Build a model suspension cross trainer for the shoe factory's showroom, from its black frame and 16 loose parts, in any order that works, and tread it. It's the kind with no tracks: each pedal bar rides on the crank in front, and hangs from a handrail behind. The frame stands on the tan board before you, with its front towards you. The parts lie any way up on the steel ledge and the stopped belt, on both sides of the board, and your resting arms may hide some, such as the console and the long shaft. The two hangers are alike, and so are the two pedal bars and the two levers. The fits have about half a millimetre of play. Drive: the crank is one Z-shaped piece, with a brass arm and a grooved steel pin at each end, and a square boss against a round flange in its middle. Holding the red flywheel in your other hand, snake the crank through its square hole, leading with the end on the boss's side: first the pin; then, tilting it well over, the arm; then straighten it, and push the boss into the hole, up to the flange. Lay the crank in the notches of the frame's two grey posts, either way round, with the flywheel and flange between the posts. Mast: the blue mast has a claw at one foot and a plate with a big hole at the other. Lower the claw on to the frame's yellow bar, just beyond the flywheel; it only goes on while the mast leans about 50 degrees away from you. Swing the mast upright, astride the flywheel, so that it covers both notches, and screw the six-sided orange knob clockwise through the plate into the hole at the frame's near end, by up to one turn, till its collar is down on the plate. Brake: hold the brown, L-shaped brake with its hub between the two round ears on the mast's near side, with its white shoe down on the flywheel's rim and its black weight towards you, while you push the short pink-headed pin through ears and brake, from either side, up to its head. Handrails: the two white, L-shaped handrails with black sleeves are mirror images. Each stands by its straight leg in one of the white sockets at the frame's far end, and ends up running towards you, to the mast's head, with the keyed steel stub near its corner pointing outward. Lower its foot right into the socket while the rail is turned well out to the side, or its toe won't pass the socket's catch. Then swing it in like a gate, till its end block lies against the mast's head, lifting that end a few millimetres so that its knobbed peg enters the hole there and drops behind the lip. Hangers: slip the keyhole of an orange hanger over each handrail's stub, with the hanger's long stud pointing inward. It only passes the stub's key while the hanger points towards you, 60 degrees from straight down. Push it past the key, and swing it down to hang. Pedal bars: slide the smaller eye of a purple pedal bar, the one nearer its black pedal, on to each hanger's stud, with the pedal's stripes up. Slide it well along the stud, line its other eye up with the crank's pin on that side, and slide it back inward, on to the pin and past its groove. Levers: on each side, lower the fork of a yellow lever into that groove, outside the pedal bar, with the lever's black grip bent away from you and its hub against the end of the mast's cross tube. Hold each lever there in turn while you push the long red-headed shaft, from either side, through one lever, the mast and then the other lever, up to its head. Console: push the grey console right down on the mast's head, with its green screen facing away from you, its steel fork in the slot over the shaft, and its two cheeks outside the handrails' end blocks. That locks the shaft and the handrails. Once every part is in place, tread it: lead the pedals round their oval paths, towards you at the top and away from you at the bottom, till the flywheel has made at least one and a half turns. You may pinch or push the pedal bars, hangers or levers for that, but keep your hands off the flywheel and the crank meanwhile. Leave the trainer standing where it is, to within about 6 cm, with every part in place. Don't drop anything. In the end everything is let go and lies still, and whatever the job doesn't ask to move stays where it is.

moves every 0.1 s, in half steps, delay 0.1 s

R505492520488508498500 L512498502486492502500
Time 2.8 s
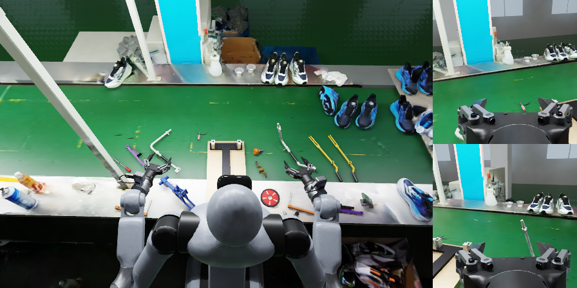C557 R585763403472527592596505527090e597772246 L423762409523532592597503475090e409769250

R511484541473514497500 L525498505474486503500
R500470548473512493500e712324578 L543482505474488505500
R506488546465514492500e687306605 L540500499467488508500e334330588
R506488548463514493500e638330634 L538500499465488509500e367356624
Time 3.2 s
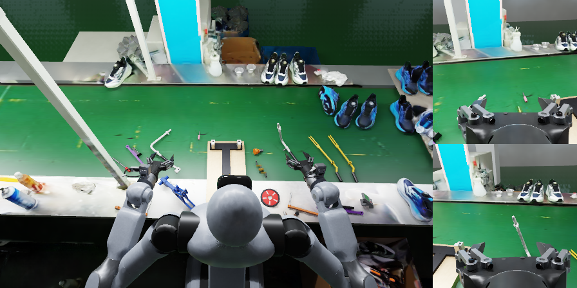C557 R587760411481542589598509516090e623752259 L426762410513547587599499486090e388752259

R514482551465516490500e597344643 L538496501467488508500e398374650
R524478545468514490500 L523492507469488508500e426376650
R529480539471514492500 L510488513471490510500
R544490527469512492500 L481490523471490510500
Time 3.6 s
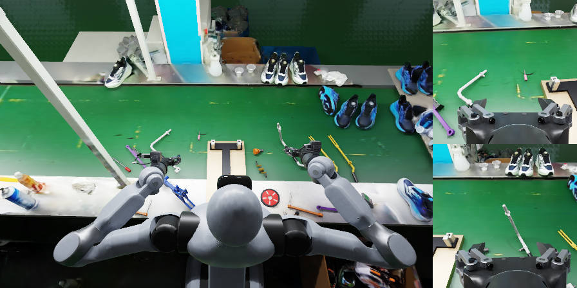C557 R589759419492565576600507504090e643720284 L431764409503569572600500495090e368726285

R553494518469508492500 L463492525471492510500
R564506500469506494500 L439494530471494508500
R587514485463508493500e448270517 L427496531471496508500
R593502486473510491500e446314507 L443494525483494506500
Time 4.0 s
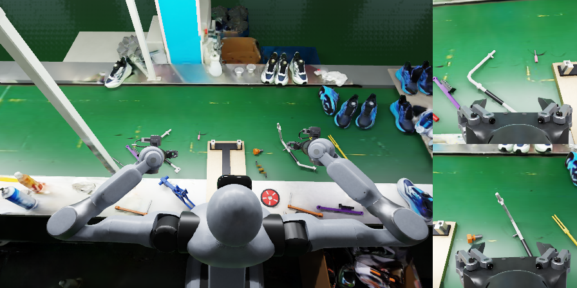C557 R594761421496580560600505501090e642695297 L425765412497584555600505499090e366705302

R586498491480510488500 L436496520481498506500e537308505
R552518483477504495500 L424500518477496507500e564278510
R553512489479502495500e423382542 L410494520479490511500e579312520
R535508491487502496500e439418530 L451500510489494505500
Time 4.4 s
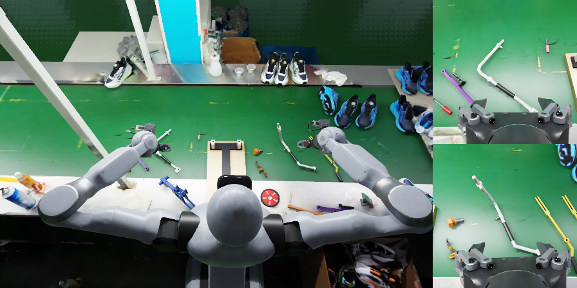C557 R607762418502589546600500497090e630664301 L415765416494591542600508498090e374674306

R533506494489504495500 L465504507491498505500
R527512491488502498500 L472508506488500503500e560422529
R528508494490502497500 L465502510489498505500e569418534
R523506493492502497500e453458530 L467502506491498505500
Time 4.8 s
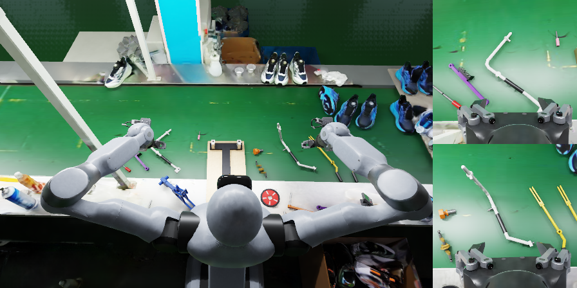C557 R613764417504592538600498496090e620652307 L408765418491593535600510499090e385657311

R522506495494502497500e457464528 L474504505492498503500
R520506495494502497500 L480504505494498503500e545460524
R517506494492502499500 L480502505494498503500e549460524
R516504496494500499500e461476527 L480502503494500503500
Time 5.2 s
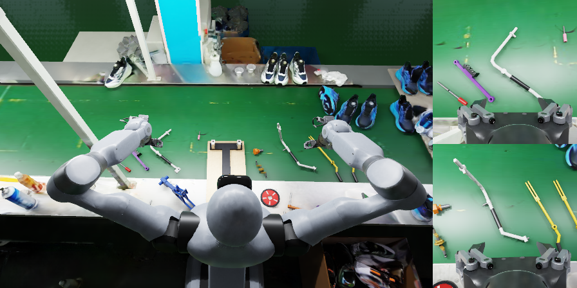C557 R616765416505594533600496495090e613646312 L404766419490595530599511499090e394648316

R516502498494500499500e455472530 L480502505494500503500
R514502496 L490502503e533478518
R510502499 L492500501e524486511
R504502499 L496502499
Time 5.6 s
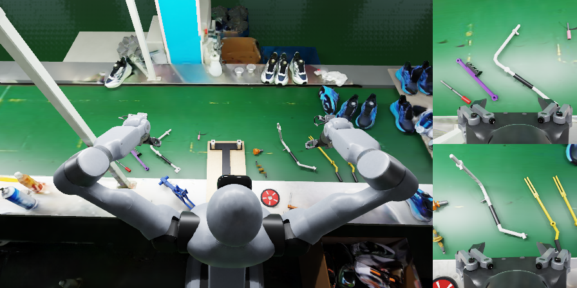C557 R617765415505595530600496496090e607643316 L402766419489596527599512498090e400644319

R504502499
hold
hold
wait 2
R482520484498496500464 L516500502505508505460
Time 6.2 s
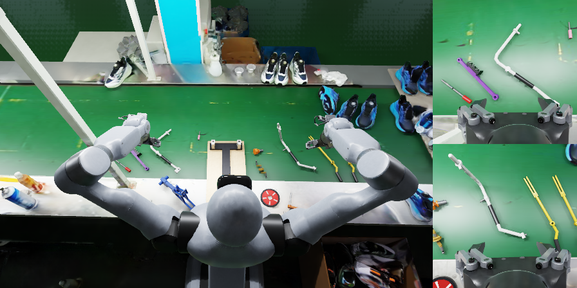C557 R618766415506595530600496496090e607643317 L402766419488596527599513498090e401643320

R464538468494490501464 L535500504511516511460
R455548459490488501475e465482525 L544500498511518511460e544468498
R455548461492488501492e452478534 L544498496511520511467e555462501
R458548457490488499500 L538498495512520513479
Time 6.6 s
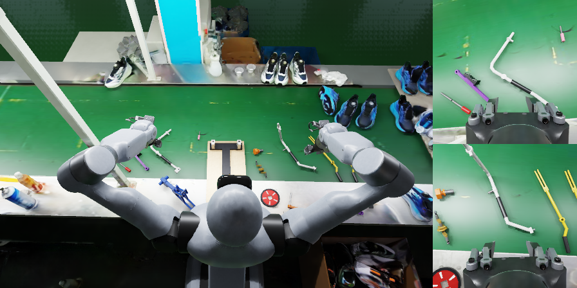C557 R612771411503596528600496501056e605642318 L407766421486593534598518491049e404641320

R458550457490490501500 L541504493511518511490
R455546463492490503500e464492535 L544500498512518513500e528484500
R453546462490488501500e453488540 L546500498512520513500e531484502
R458546457490488499500 L542500497512520513500
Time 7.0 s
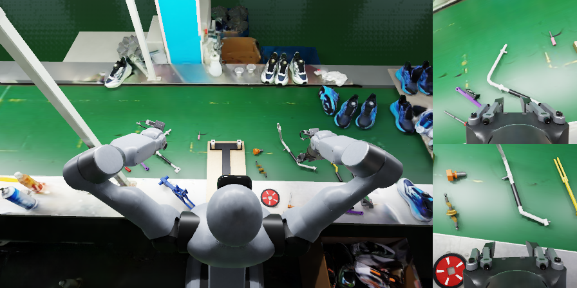C557 R603782403501598522599497510054e598640325 L416764422483587547593530479029e411636319

R455548459490488501500 L542504495509518511500
R455548459490488501500e474504536 L544502496511520511500
R455546463492488501500e471504538 L544504498512520513500
R457546459492488501500 L544506494510518513500
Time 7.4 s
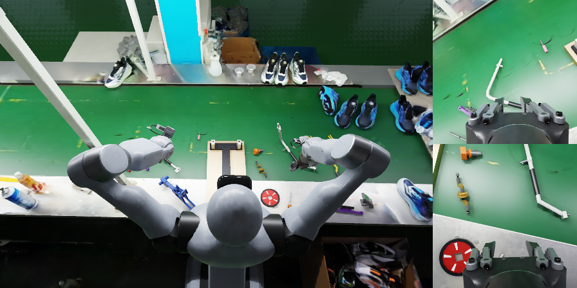C557 R594791395499599516598498519054e593640332 L425763424483580557587540470029e414635320

R454546457490488503500 L546504496512520513500e506502515
R455544459490490503500 L542502497511520511500e502504516
R455544463492490501500e485516538 L544506494509518509500
R453546462492488501500e483518540 L544504498512518513500
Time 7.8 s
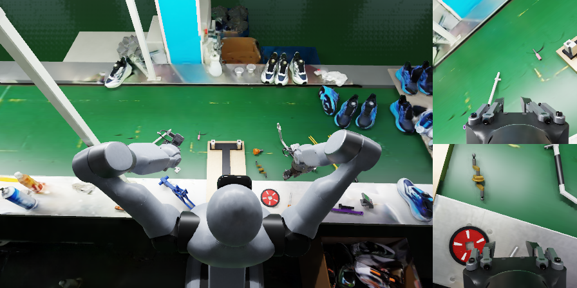C557 R586800387497599510597501526054e591643338 L434762424484573566578550463029e417635324

R455546459492488501500 L544504496512520513500
R455546459490488501500 L544504494509520511500e511506527
R453546460490488501500 L542504497511518511500
R455544463492488501500 L544504498511518511500
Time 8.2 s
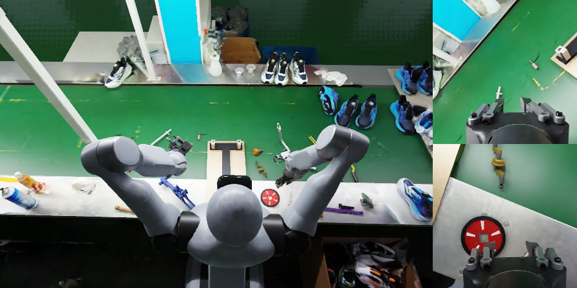C557 R577810379496600503594503534054e589648346 L443761425488565575568561459029e421635330

R473526475494494503500e510520517 L550506496512524515500
R489508489e516510500 L558502499516528516500
L562506496516528518500e519526558
L562506496516528518500e512534561
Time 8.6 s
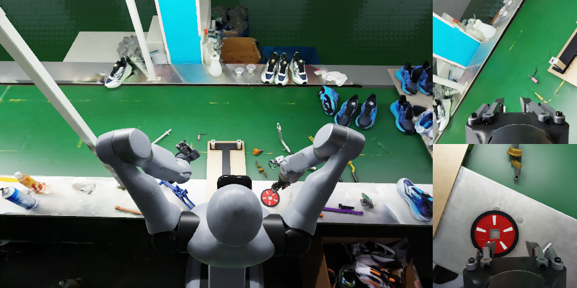C557 R572814375495600500593505537054e589651350 L454760426495554584553573456029e427637338

L564506496516526516500
L562506496518526516500
L564506498518528516500e507542558
L560508498516528518500e488548552
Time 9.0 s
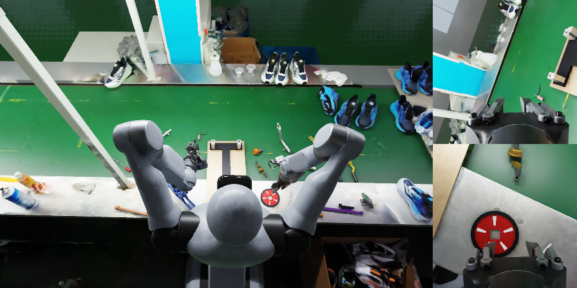C557 R572814375495600500593505537054e589651350 L468759426507541591534585459029e433643350

L559504501516526516500
L561502502518526516500
L561502502518528518500e493544541
L559504503518528518500e472548536
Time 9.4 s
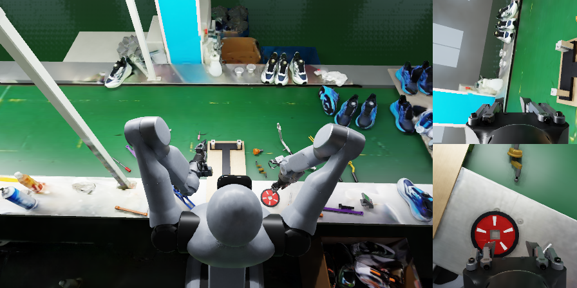C557 R572814375495600500593505537054e589651350 L482759426521531593514593466029e436651360

L555498505518524514500
L559500505518526516500
L561498504520528518500e491534523
L557500505520526518500e470538520
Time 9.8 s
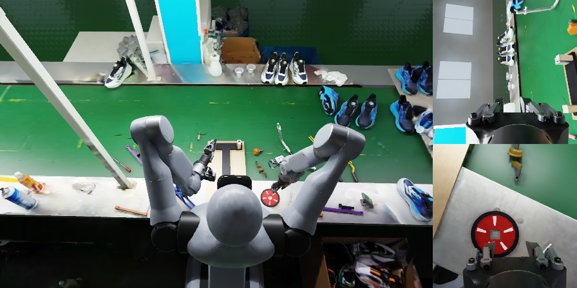C557 R572814375495600500593505537054e589651350 L494759426535522591499597477029e437657366

L553500507518524516500
L559498505518526516500
L559498505520528518500e500518512
L557500505520528518500e485522510
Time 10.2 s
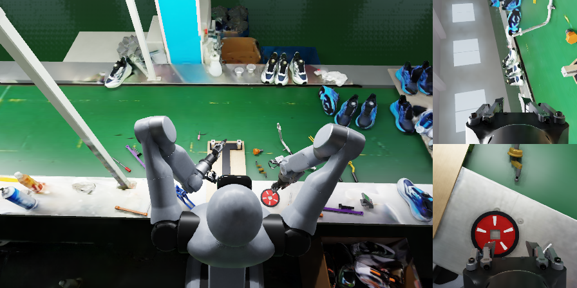C557 R572814375495600500593505537054e589651350 L510759425553515584480598495029e439663370

L552498512520524516500
L560496509520526518500
L559498507520526518500e519502504
L557494507520526518500e504504503
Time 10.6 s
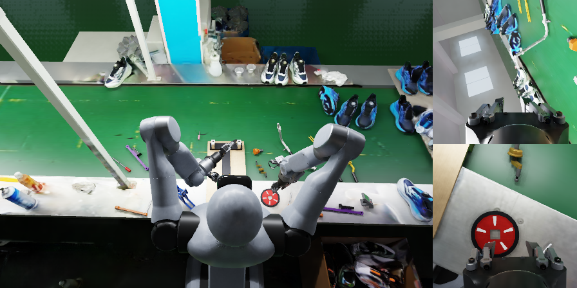C557 R572814375495600500593505537054e589651350 L523760424567511573469594514029e442664371

L556494509520526516500
L559494507520528516500
L554494509520524516500e518498500
L543494509518520514500e496502501
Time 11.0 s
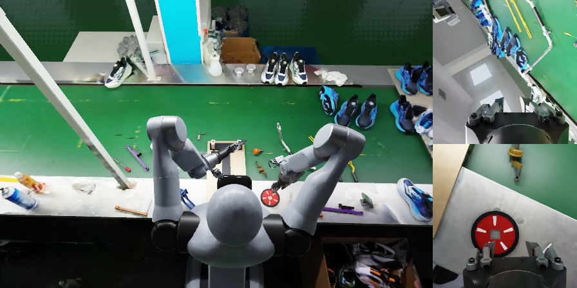C557 R572814375495600500593505537054e589651350 L535760424579511560463586534029e448664372

L534492510513514508500
L519496506507508505500
L518496502507508505500e478506503
L518496502507508505500e468508502
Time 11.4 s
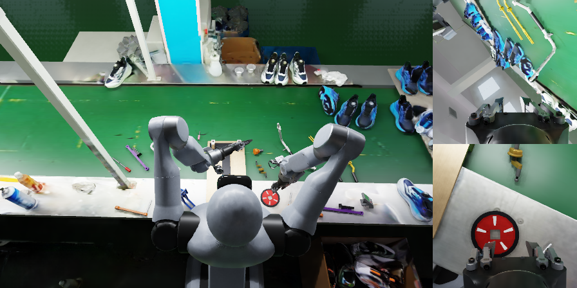C557 R572814375495600500593505537054e589651350 L541760424584512552461581544029e449664372

L517492506506506501500
L516496502506508503500
L516498502505508505500e480508503
L514498502505506505500e468510502
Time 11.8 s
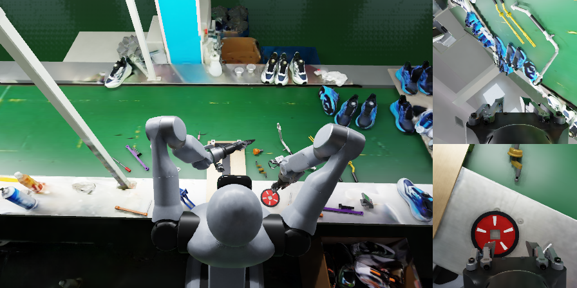C557 R572814375495600500593505537054e589651350 L545760424587513548461577550029e446665372

L513492506504504501500
L510496501
L504498501e482510502
Le480510503
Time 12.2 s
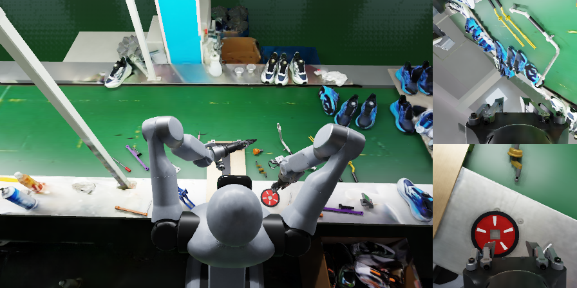C557 R572814375495600500593505537054e589651350 L547760424588514546460575553029e443666373

L500496502
L502496500
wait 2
R500530500
R500560500496500499500
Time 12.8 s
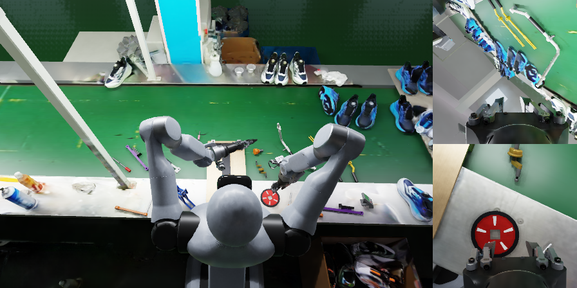C557 R572815375495600500593505538054e589652351 L547760424588514546460575552029e441667373

R500554498
R501544504
R501544504
R500538498e515536520
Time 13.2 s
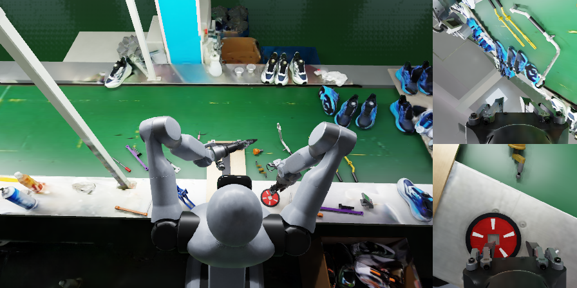C557 R572825375495600498593505537054e590660358 L547760424588514546461575552029e441667373

R500524500e514526512
R500514502
R501508504
R501504504
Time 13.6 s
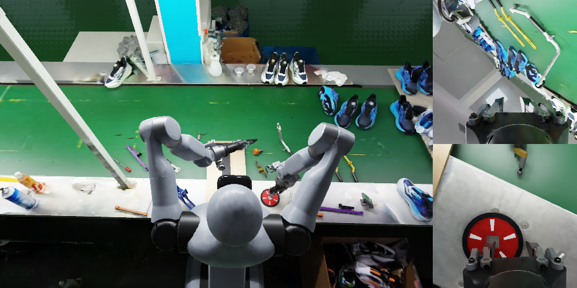C557 R572829375495600498593505537054e591665361 L547760424588514546461575553029e441667373

R500504502
R502502502500500500460
R502502502500500500460
R502502502500500500460
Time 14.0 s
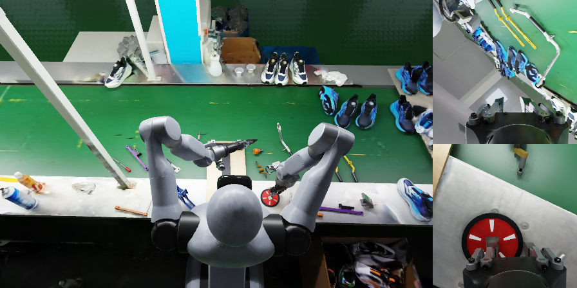C557 R572830375495600498593505537043e591665361 L547760424588514546461575552029e441667373

R500502502500500500460
R500502502500500500460
hold
R500490502
R500480502
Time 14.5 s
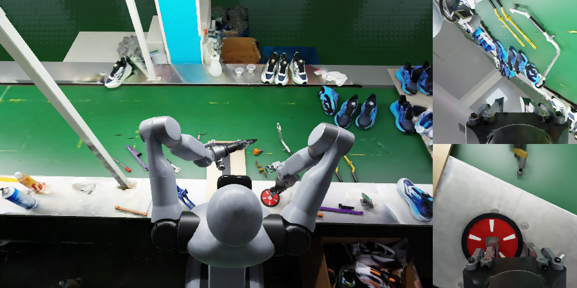C557 R572830375495600498593505537043e591665361 L547760424588514546461575553029e441667373

R500460502
R502448498
R500440500
R500438500e508452451
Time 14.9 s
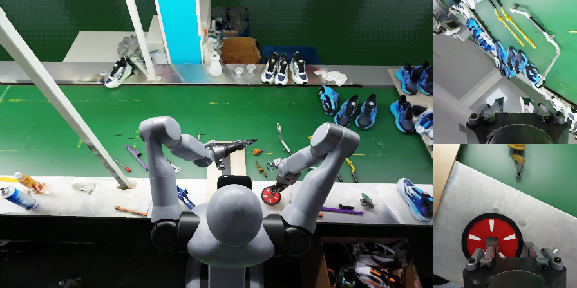C557 R572821375495600498593505538043e591658356 L547760424588514546461575553029e441667373

R500462500e510472466
R498488500
hold
hold
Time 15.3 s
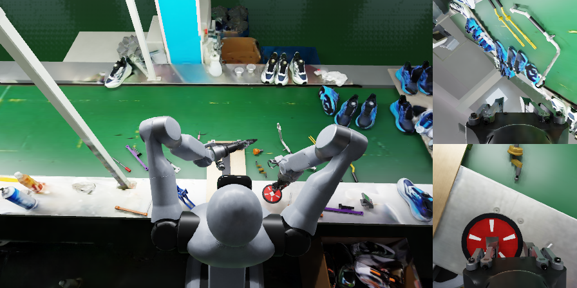C557 R572815375495600498593505537043e592653350 L547760424588514546461575553029e441667373

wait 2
R496474535507508509490
R493448571514516518490
R498436597519522522490
R500436593519522522490
